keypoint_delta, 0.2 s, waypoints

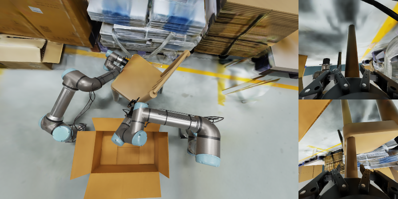R 48 812 201, 46 36 81, -83 -17 54, 71. L -9 1161 650, 89 36 -27, 31 -7 95, 70. Camera 1330, 11 96 26, 99 -11 0

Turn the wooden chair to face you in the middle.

R502501503504501498496499503 L502503500500498496503498505
